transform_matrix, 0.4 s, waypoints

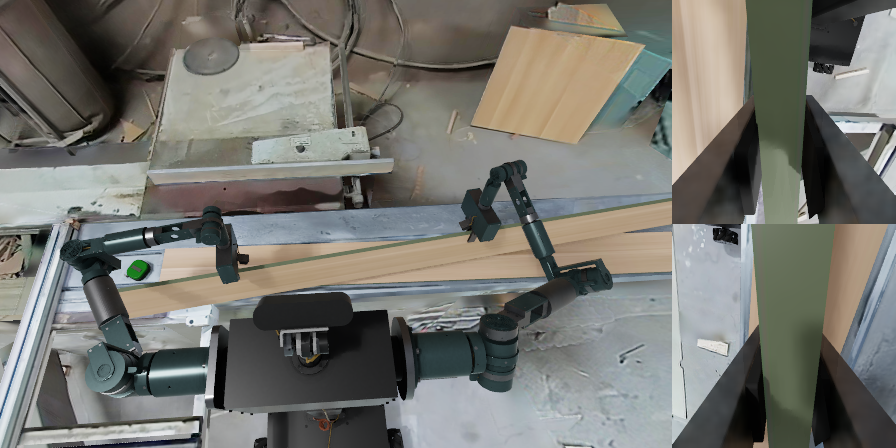R 414 -528 183, -20 1 -98, 97 13 -19, 15. L 315 246 221, -20 1 -98, -97 -13 19, 15. Camera -120 -41 1328, 47 -3 -88, -6 -100 0
right matrix: -0.130 0.972 -0.198 0.414 0.991 0.134 0.010 -0.528 0.036 -0.195 -0.980 0.183; gripper: 0.015
left matrix: 0.130 -0.972 -0.197 0.315 -0.991 -0.135 0.012 0.246 -0.038 0.194 -0.980 0.221; gripper: 0.015

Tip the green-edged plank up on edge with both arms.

right matrix: -0.112 0.985 -0.132 0.423 0.993 0.115 0.019 -0.531 0.033 -0.129 -0.991 0.185; gripper: 0.000
left matrix: 0.112 -0.985 -0.132 0.337 -0.993 -0.116 0.022 0.245 -0.037 0.128 -0.991 0.222; gripper: 0.000
